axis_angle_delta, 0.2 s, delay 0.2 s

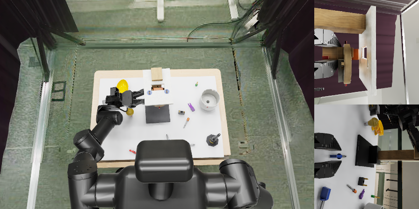R 217 -69 37, 90 21 -37, 23 -97 0, 25. L 442 4 251, 4 -94 34, -100 -5 0, 28. Camera 3 16 1334, 34 -1 -94, -2 -100 1

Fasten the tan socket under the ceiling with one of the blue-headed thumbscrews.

right position: 0.8 0.1 -0.8; rotation: -0.09 -0.71 -0.70 0.2; gripper: 2.4
left position: 0.0 0.0 0.0; gripper: 1.4
